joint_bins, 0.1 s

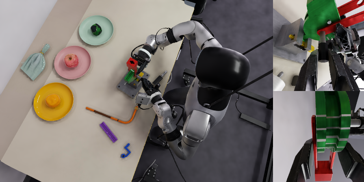R joints -68 -52 88 22 -92 36 -54, 308 -13 141, 14 99 -2, -99 14 0, 35. L joints 0 24 -22 -42 -88 18 32, 246 3 111, 77 -60 -24, -8 -47 88, 15. Camera 153 304 972, 12 -27 -96, -91 -40 0

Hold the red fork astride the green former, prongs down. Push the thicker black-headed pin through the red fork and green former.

128 128 128 128 128 128 128 0 125 127 128 130 127 128 129 0
